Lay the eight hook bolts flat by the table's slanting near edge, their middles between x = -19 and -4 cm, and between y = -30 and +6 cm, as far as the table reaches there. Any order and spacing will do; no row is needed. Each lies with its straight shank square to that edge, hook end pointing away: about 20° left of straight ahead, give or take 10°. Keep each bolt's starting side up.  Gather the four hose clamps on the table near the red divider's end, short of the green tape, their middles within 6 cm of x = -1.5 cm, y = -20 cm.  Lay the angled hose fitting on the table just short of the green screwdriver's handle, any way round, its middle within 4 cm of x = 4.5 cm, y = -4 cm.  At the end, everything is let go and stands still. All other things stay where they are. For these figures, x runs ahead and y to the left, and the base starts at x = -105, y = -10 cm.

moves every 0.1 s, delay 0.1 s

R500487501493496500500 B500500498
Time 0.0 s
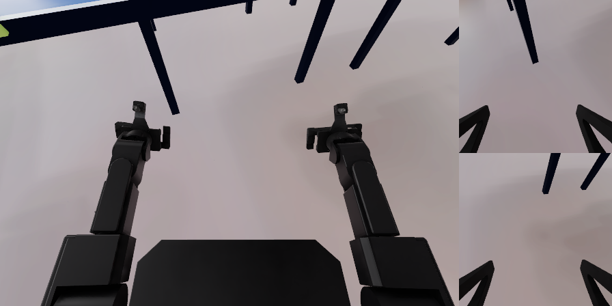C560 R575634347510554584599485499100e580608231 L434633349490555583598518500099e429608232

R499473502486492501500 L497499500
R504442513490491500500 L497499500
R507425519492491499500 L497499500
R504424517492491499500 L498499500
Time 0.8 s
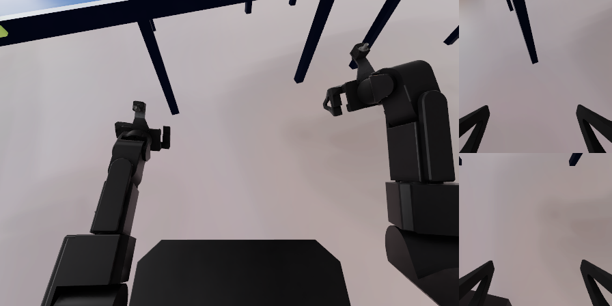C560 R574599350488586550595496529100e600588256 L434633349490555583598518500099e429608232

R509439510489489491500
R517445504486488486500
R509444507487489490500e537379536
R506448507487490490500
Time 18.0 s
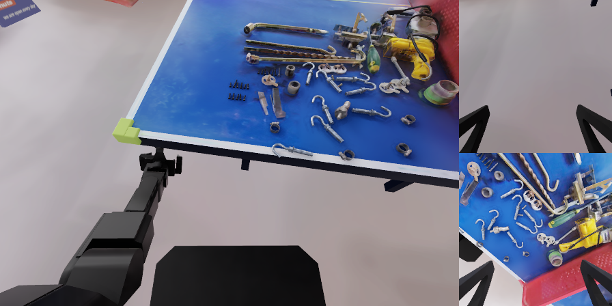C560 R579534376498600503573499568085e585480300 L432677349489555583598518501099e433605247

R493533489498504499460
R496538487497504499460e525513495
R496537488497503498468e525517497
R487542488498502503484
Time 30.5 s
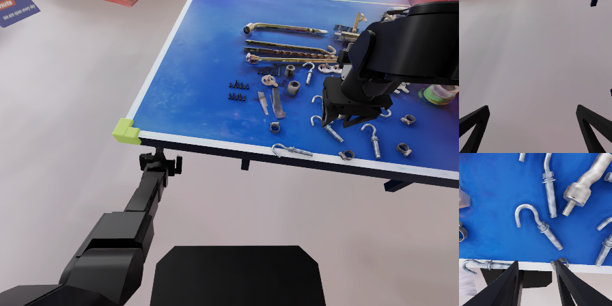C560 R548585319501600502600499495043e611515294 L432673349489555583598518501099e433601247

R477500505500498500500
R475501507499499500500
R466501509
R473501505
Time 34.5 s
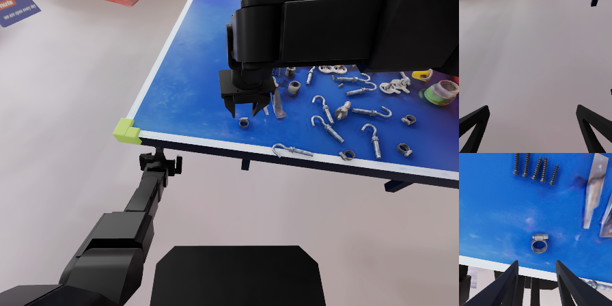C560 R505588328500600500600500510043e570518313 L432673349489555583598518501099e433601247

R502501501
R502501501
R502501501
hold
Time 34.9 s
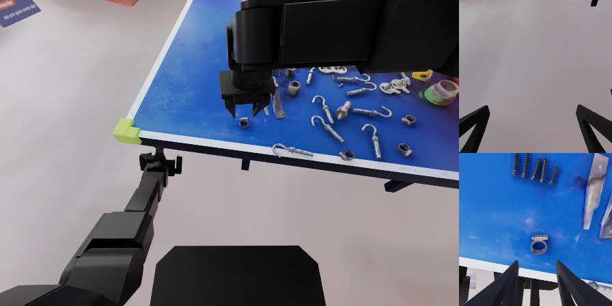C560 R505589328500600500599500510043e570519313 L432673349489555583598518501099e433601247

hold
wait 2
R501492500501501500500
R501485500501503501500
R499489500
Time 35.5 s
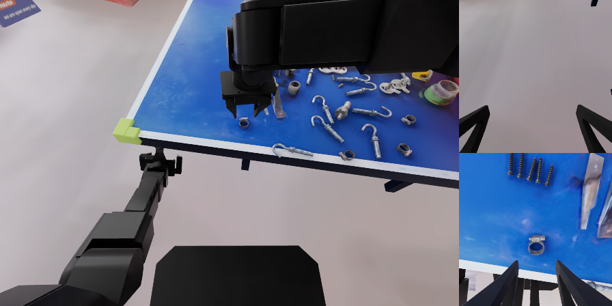C560 R506589328502600500600498508043e570519313 L432673349489555583598518501099e433601247

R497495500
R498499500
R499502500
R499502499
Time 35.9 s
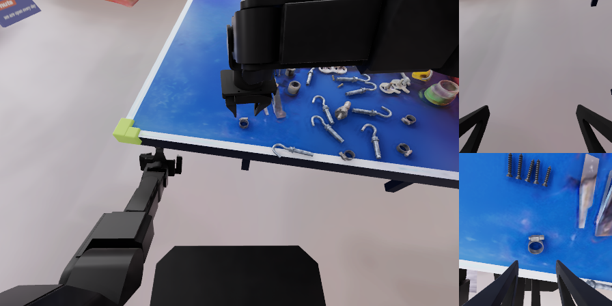C560 R505589328501600501600499508043e570519313 L432673349489555583598518501099e433601247

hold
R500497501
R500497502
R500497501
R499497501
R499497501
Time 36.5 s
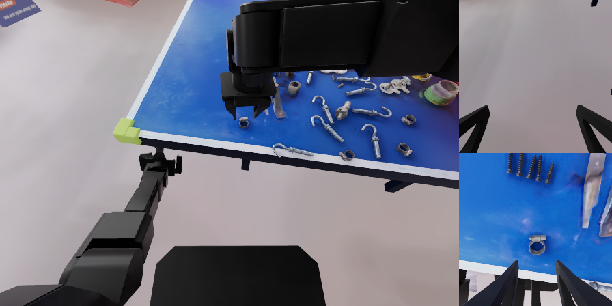C560 R505589328501600501600499508043e570520313 L432673349489555583598518501099e433601247

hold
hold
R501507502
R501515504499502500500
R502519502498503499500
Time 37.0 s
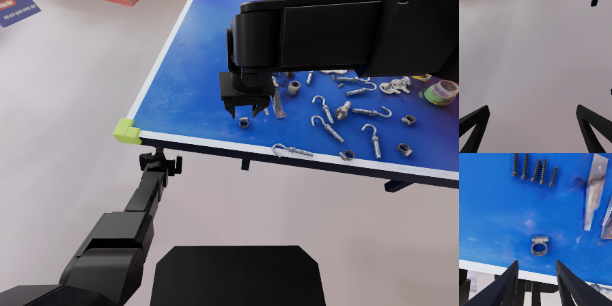C560 R505591328500600501600500508043e570521313 L432673349489555583598518501099e433601247

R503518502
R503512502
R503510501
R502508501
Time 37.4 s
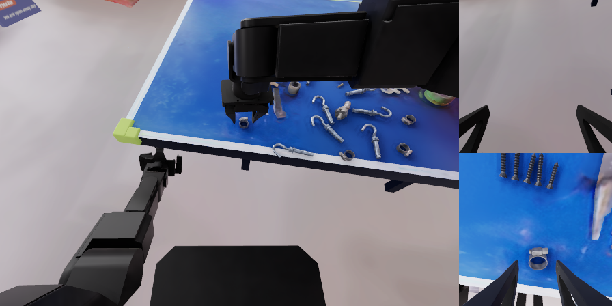C560 R505596329499600501600500506043e570525313 L432673349489555583598518501099e433601247

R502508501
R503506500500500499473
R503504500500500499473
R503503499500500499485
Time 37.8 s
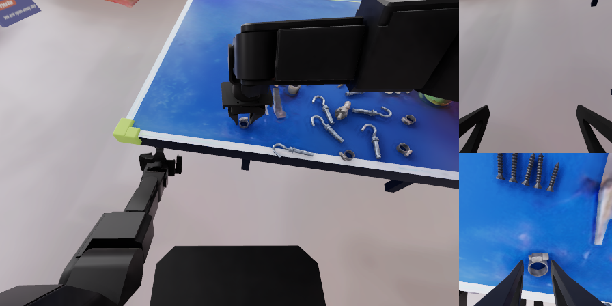C560 R505597329499600501600501506023e570526313 L432673349489555583598518501099e433601247

R502503499500500499494
R502503499499500499494
R502503499499500499494
R502491499500500499504
R502479499
R500469500
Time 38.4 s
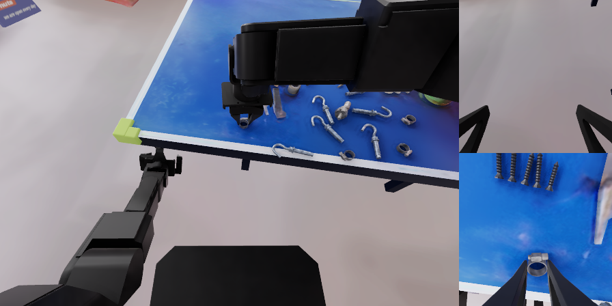C560 R506596328500600499600500505023e570524313 L432673349489555583598518501099e433601247

R498460504
R498471502
R498485500
R497493497
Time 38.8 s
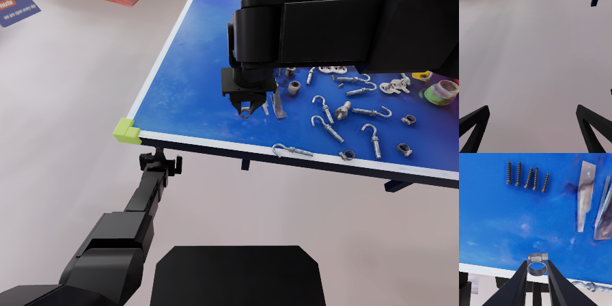C560 R506588330501600502600499506023e570519313 L432673349489555583598518501099e433601247

R497493498
R498493498
R498493498
R498493500
R498494501
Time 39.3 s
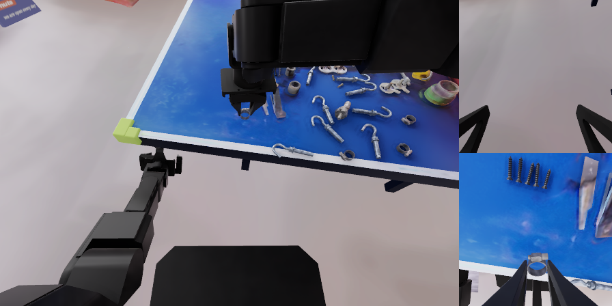C560 R505588329501600501600499507023e570519313 L432673349489555583598518501099e433601247

R499495501
R499497500
R500498500
hold
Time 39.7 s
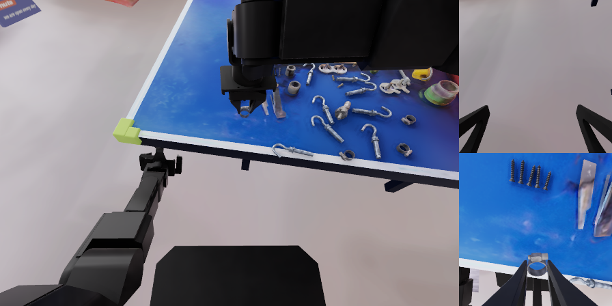C560 R505587329500600502600500507023e570517313 L432673349489555583598518501099e433601247

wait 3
R510499501500494500500
R521499502499488500500
R540500505501489497500
R547503506501490497500
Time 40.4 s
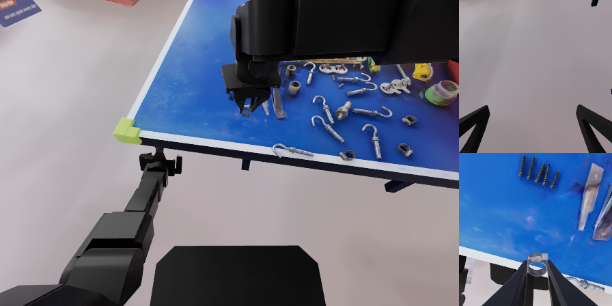C560 R510585329498600500598502520023e576514312 L432673349489555583598518501099e433601247

R539504503501491498500
R539503505502492497500
R539503504502490497500
R544502505502492497500
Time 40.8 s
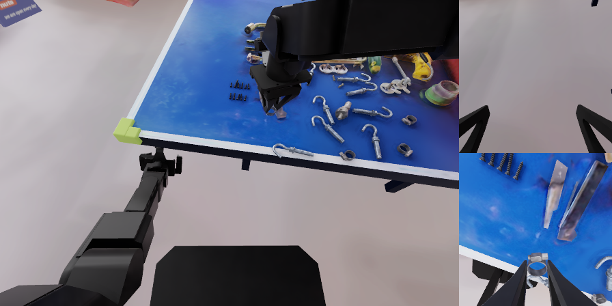C560 R523586330498600500594502535023e589508307 L432673349489555583598518501099e433601247

R545503505501492498500
R544503505501491498500e534497481
R544503505501492497500e532498481
R543504503501492498500
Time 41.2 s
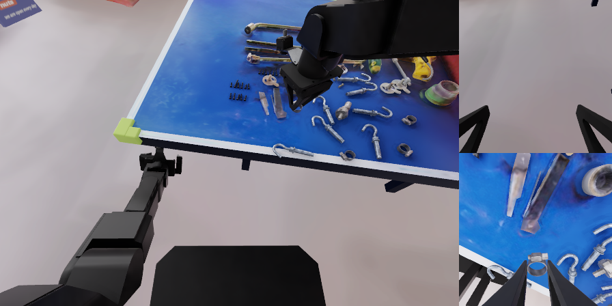C560 R540585331498600500587502550023e603505299 L432673349489555583598518501099e433601247

R543504504501491498500
R544502506501493498500
R546503508501494497500
R548504509501493497500
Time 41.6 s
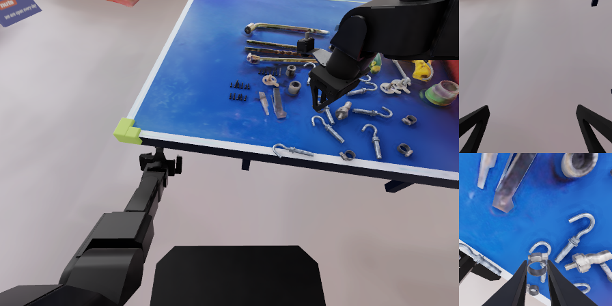C560 R552585331497600499578503562023e612504293 L432673349489555583598518501099e433601247

R548504509502494497500
R549503509502494497500
R548503508501493497500
R548503509501494496500
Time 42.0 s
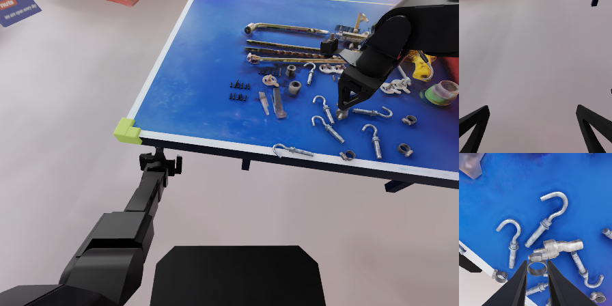C560 R566585333497600500568503573023e619503286 L432673349489555583598518501099e433601247

R549504508501495496500
R549504508501494497500
R550504507501494497500e514504484
R551503508501495497500e513505485
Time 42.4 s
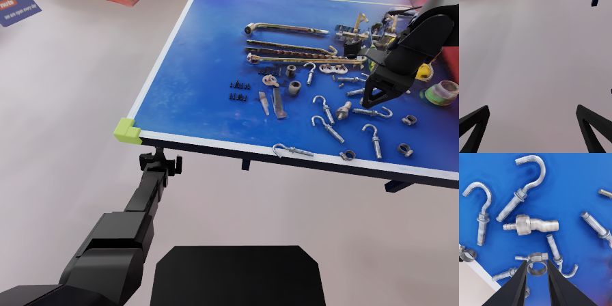C560 R581585334498600500556501583023e624502280 L432673349489555583598518501099e433601247

R549503507501494498500
R548508505500494497500
R548509503500494497500
R550509503500493497500
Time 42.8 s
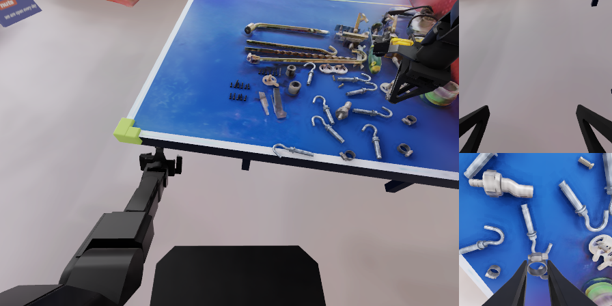C560 R595584337497600502543500590023e627502276 L432673349489555583598518501099e433601247

R545508501499495497500
R544509502499494496500
R543510501499490497500
R538515501499490498500
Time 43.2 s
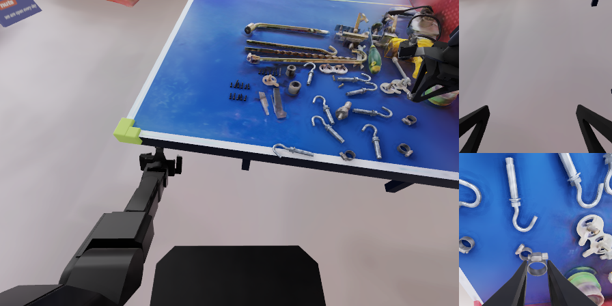C560 R609585338497600502527499596023e628503275 L432673349489555583598518501099e433601247

R532519501499490497500e500518504
R521523498498491498500e499519505
R512524499498492499500
R507521499498495498500
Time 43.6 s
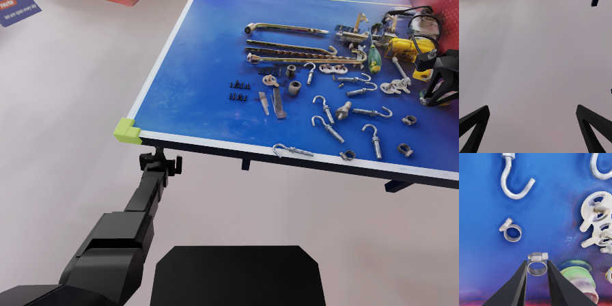C560 R618591338498600502512498599023e628508275 L432673349489555583598518501099e433601247

R503520499
R506519496498500498500
R507518495498501497500
R506515496498501497500
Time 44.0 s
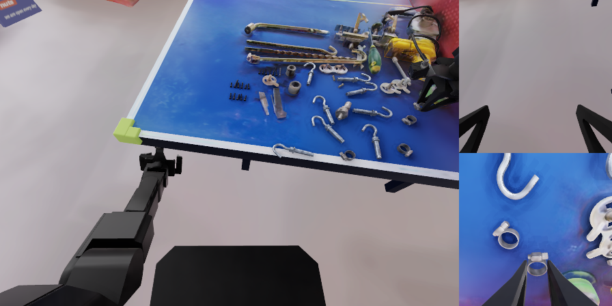C560 R617594339498600503511498599023e627510277 L432673349489555583598518501099e433601247

R505514495
R505512496498500498514
R506510496498500498510
R506509496498500498506
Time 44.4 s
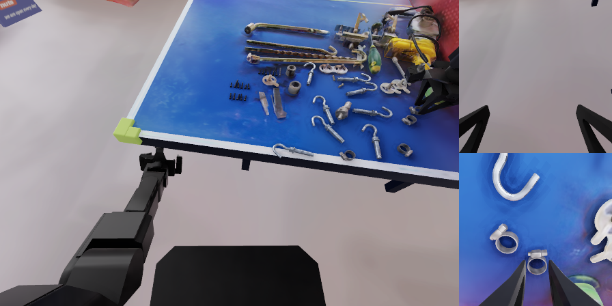C560 R617596339497600503511498599033e627511277 L432673349489555583598518501099e433601247

R507509496498500497500
R506509496498500497500
R506509496498501497500
R504495496
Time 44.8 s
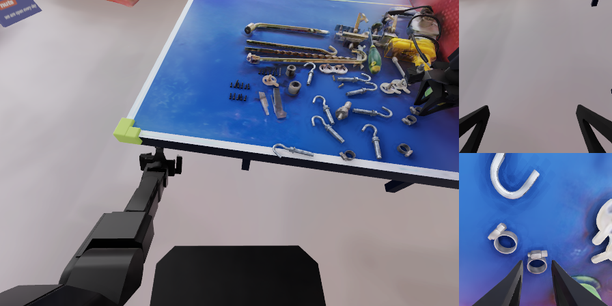C560 R618597338499600501511499599033e627510277 L432673349489555583598518501099e433601247

R502481498
R494472504500500501487
R489466513502500501487
R482475518502499500494
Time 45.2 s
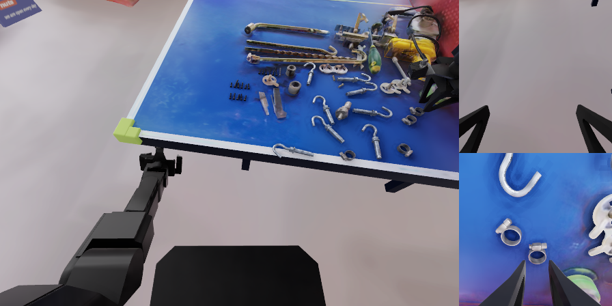C560 R616589340500600501512499599019e625508279 L432673349489555583598518501099e433601247

R475484521e482484520
R478489518e483486519
R482490518
R479494521
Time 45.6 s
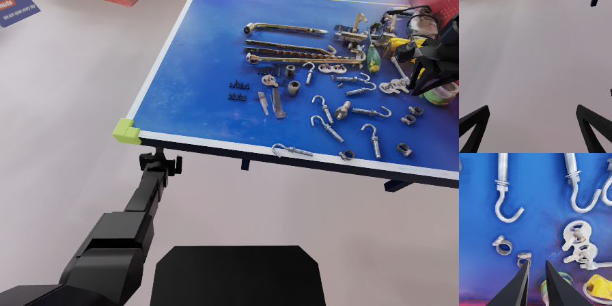C560 R607586346499600501509499600019e620505285 L432673349489555583598518501099e433601247

R481496520
R474495523
R475495523
R480496520
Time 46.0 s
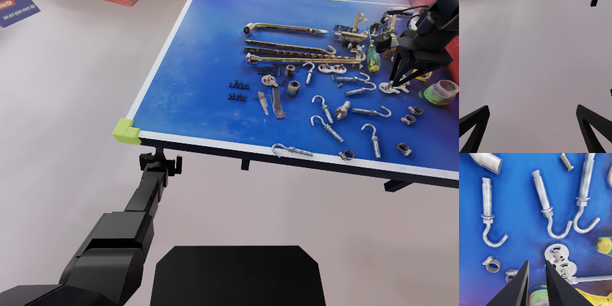C560 R596586355500600501509499600019e611504293 L432673349489555583598518501099e433601247

R478497521
R478498520
R478498520
R482499516499500500500
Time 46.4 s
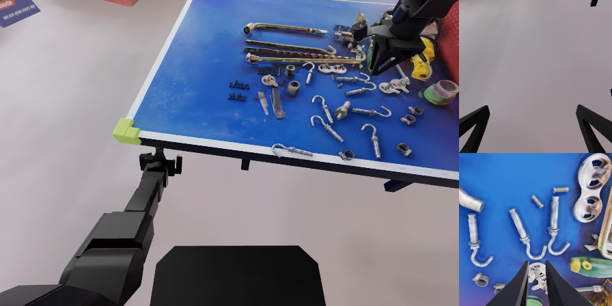C560 R587584363499600502510498600019e602505300 L432673349489555583598518501099e433601247

R488501512
R493503510
R494503506
R494503505
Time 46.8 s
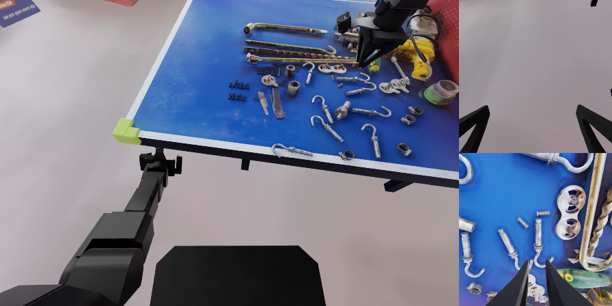C560 R582584368500600502509498600019e595505304 L432673349489555583598518501099e433601247

R496503503
R498506500
R501509498
R502511498
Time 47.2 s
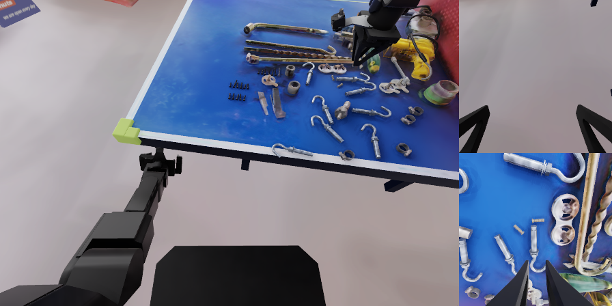C560 R580585369498600502510499600019e592506306 L432673349489555583598518501099e433601247

R502511498
R503508499
R503504499
R503502499e497496501
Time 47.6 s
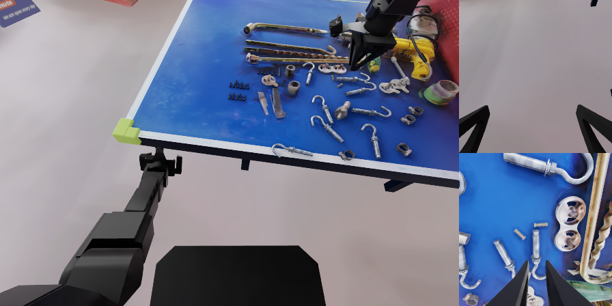C560 R580588368498600501510499599019e592508306 L432673349489555583598518501099e433601247

R503502499
R504499499
R501497500
R500497501
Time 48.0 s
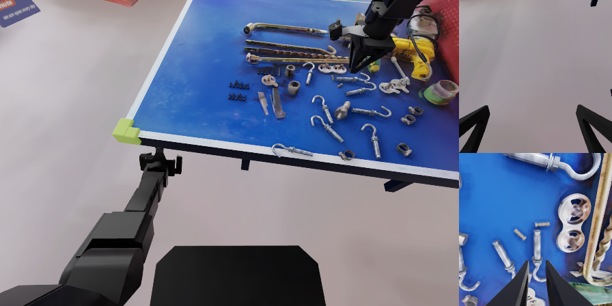C560 R580589368499600500510500599019e591508306 L432673349489555583598518501099e433601247

R500497501
R501497501
R500496501
R500497501
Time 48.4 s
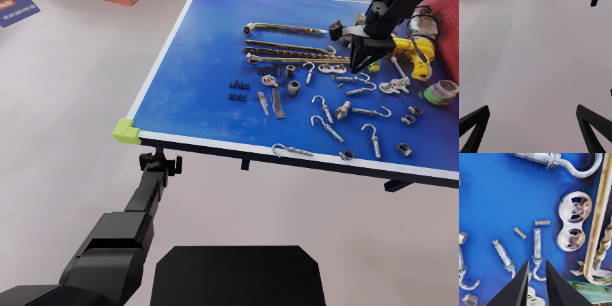C560 R581589368500600500510500599019e591507306 L432673349489555583598518501099e433601247

R499498501
hold
hold
hold
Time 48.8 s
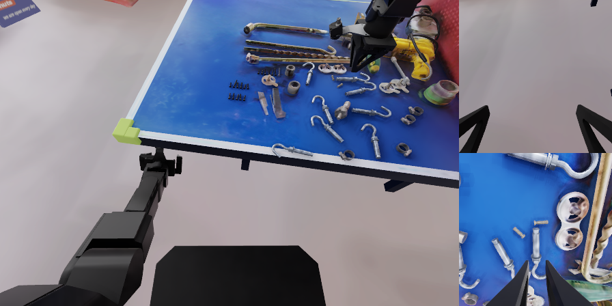C560 R581588368500600501510500600019e591507306 L432673349489555583598518501099e433601247

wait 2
R498508500
R496517500501499500500
R497522498
R499526494
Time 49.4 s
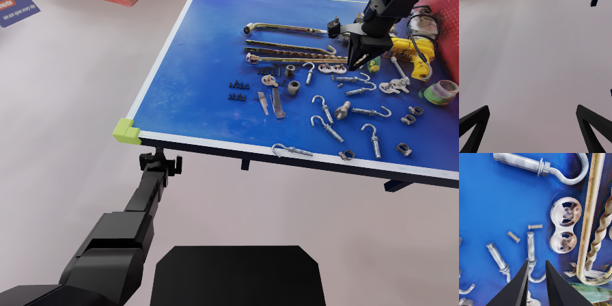C560 R580590370499600504510497599019e590508307 L432673349489555583598518501099e433601247

R500524493497499499500
R498518495
R502513498
R505513497
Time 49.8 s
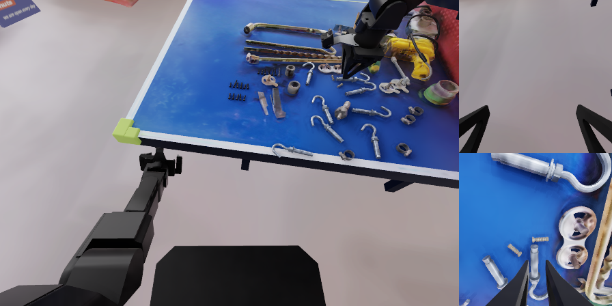C560 R578595369499600502508498600019e589511308 L432673349489555583598518501099e433601247

R504512496499501499481
R503510496499501499481
R502509495498500500493
R502510494
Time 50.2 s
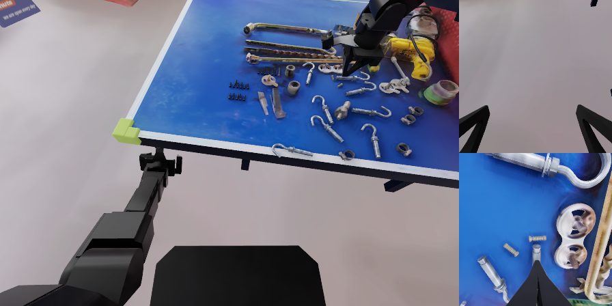C560 R578595370499600503509497600000e589511308 L432673349489555583598518501099e433601247

R503510496
R503509496
R504506498
R504503500
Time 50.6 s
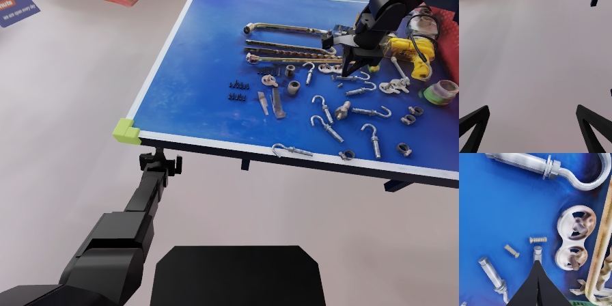C560 R578596370498600502508498600000e588511308 L432673349489555583598518501099e433601247

R504494500
R504485499
R501473500
R497463503
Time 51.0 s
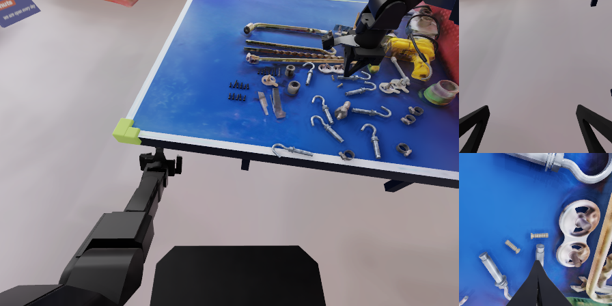C560 R579593368501600499509501600000e587510308 L432673349489555583598518501099e433601247

R499467506503500502500
R501479506503500501500
R500491501
R499493500
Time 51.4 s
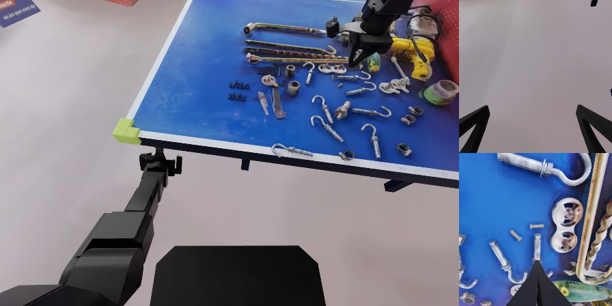C560 R579588370501600501509499600000e588507308 L432673349489555583598518501099e433601247

R499493501
R499493500
R500492502
R500492502
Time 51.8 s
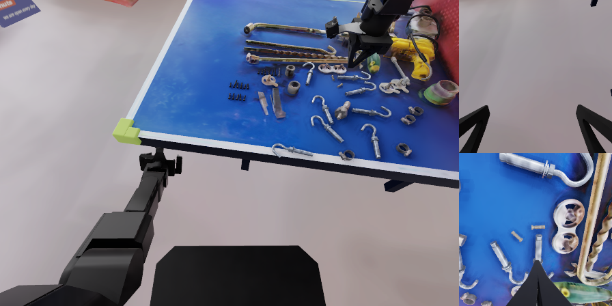C560 R579588369501600500508500600000e588507307 L432673349489555583598518501099e433601247

R500494502
R500497500
R500499499
R500499500
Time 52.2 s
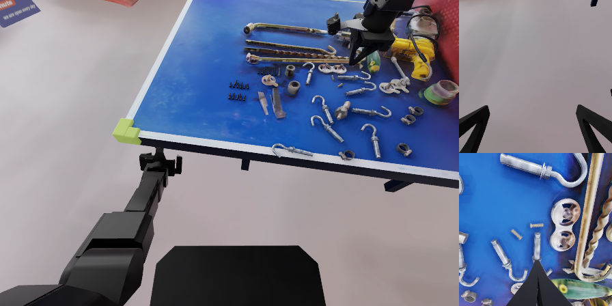C560 R579586370500600501508499600000e589506307 L432673349489555583598518501099e433601247

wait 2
R505498501500501500530
R510498501500502500530
R516497501501503500522
R519497501501503500505
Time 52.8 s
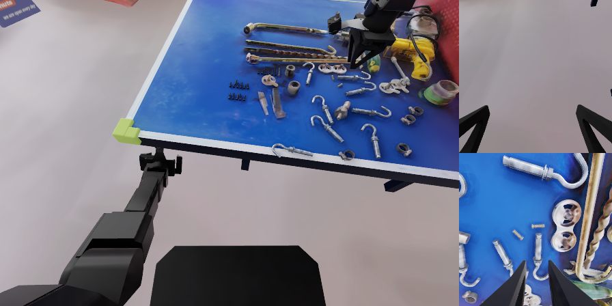C560 R579586369497600501509500600029e589506307 L432673349489555583598518501099e433601247

R521497501501503498500
R514496503501502498500
R507500502
R505504503
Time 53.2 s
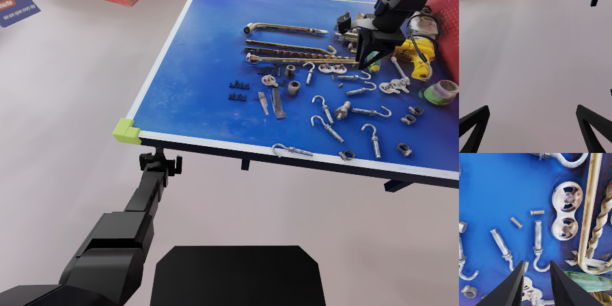C560 R584586369498600501511499599029e591506306 L432673349489555583598518501099e433601247

R504507501
R503509501
R502509500
R502509499
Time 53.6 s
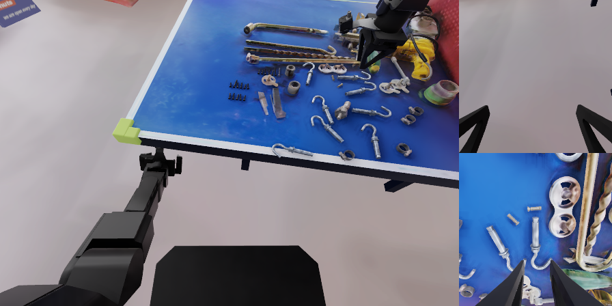C560 R586586370499600502511498599029e591506306 L432673349489555583598518501099e433601247

R503509498
R502509497
R502508497
R500508497
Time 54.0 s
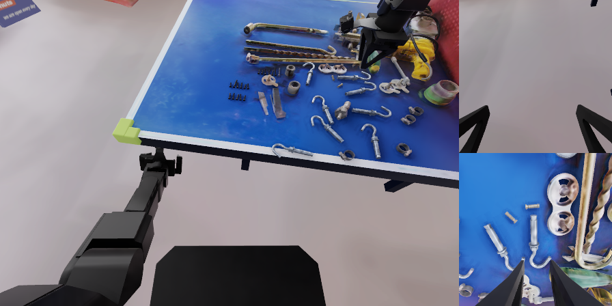C560 R586586370499600502511498599029e591507306 L432673349489555583598518501099e433601247

R498509498
R500507498
R503503499
hold
